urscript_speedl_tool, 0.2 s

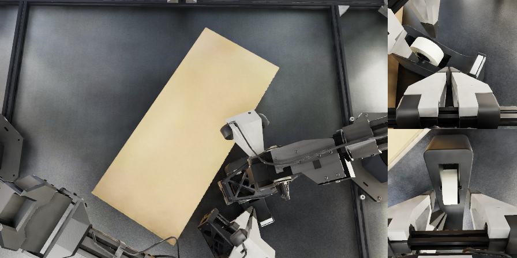R 141 743 96, -2 100 -2, 93 2 36, 42. L 141 758 38, 48 50 72, 76 17 -62, 0. Camera 810, 3 96 28, 100 -3 0

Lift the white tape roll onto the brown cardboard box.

speedl(in_tool([0.000, 0.002, 0.002, 0.00, 0.00, 0.00]), a=5) # right
rq_move(79) # right
speedl(in_tool([0.000, 0.000, 0.000, 0.00, 0.00, 0.00]), a=5) # left
rq_move(255) # left
